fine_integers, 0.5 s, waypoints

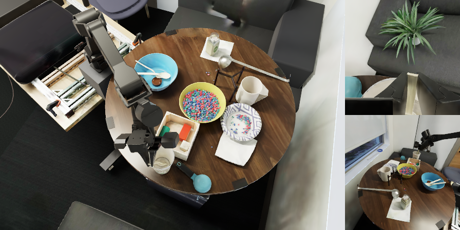R 510 -182 140, 58 -44 -69, -76 -60 -25, 6. Camera 702 -289 872, -31 33 -89, 74 68 0
51048,-18160,14046,24382,-13424,11807,633

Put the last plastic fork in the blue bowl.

50733,-18313,17574,24296,-13368,12213,92
